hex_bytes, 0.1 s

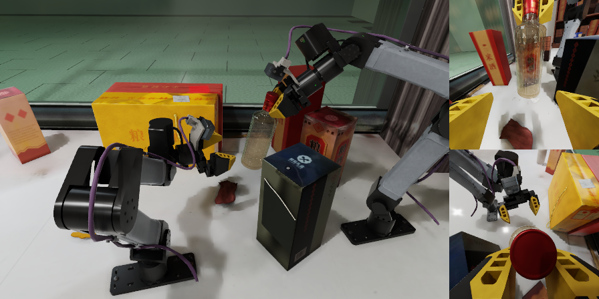R 124 301 666, -77 64 -3, -7 -4 100, 30. L 1 408 647, 93 5 37, 36 8 -93, 92. Camera 619, 0 54 84, 100 0 0

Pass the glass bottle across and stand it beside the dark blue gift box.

7877D77367837FF875FFF8138008037FF80B818010
